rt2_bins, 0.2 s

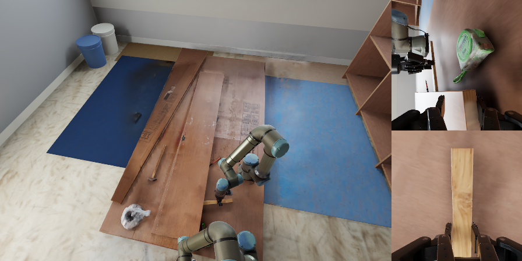R 203 15 16, 2 1 -100, -30 95 0, 29. L 325 323 33, -24 -89 -39, 10 38 -92, 46. Camera 239 687 1669, 13 -62 -77, -98 -21 0

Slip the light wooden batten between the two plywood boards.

0 153 143 128 128 129 106 255 128 128 128 128 128 128 123
